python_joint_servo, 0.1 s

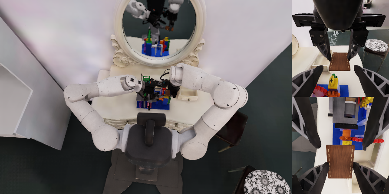R joints 61 -65 -62 -111 73 29 46, 376 -139 231, 6 5 -100, 100 4 6, 45. L joints -14 -42 25 -113 -78 6 -21, 374 -80 247, 7 -89 -45, -100 -5 -7, 61. Camera -199 12 1242, 47 2 -88, 6 -100 1
right.servo_j([1.062, -1.131, -1.083, -1.933, 1.272, 0.508, 0.806])
right.gripper.move(0.045)
left.servo_j([-0.245, -0.737, 0.433, -1.971, -1.360, 0.112, -0.374])
left.gripper.move(0.061)

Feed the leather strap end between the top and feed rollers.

right.gripper.move(0.000)
left.servo_j([-0.229, -0.771, 0.429, -1.960, -1.367, 0.110, -0.348])
left.gripper.move(0.062)
